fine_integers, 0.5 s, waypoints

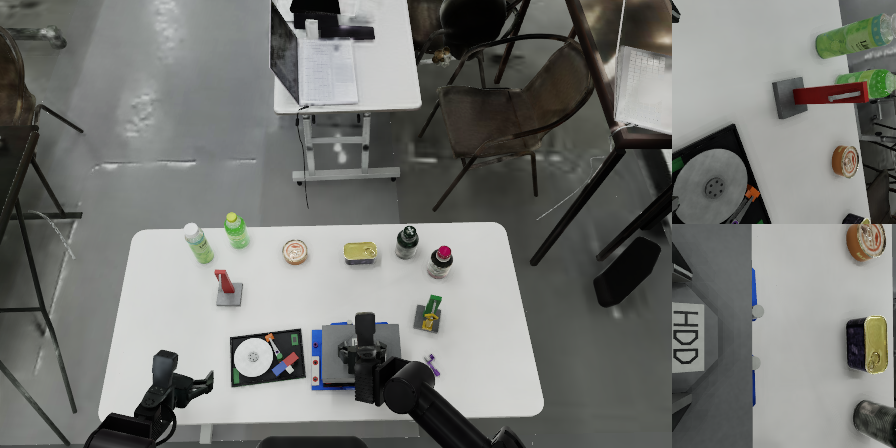R 446 -100 135, 56 2 -83, 4 -100 0, 76. L 381 321 154, 72 -17 -67, -23 -97 0, 105. Camera 70 -49 1437, 49 2 -87, 3 -100 0
44641,-9963,13514,-29913,-578,-9240,7616,38109,32063,15351,27673,-3175,12270,10520

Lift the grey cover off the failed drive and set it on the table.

45864,-22674,26777,-29808,-496,-9453,3456,38112,32083,15349,27675,-3176,12280,10520
